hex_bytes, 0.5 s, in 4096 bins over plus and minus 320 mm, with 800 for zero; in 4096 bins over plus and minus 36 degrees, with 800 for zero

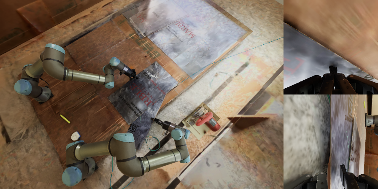R 104 1089 102, -79 45 41, -40 -89 21, 26. L -49 1074 516, 59 80 -9, 15 0 99, 0. Camera 1097, 0 95 30, 100 0 0

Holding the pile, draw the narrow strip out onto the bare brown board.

8027FE8017FD7FE804BA6801800802800800800FFD
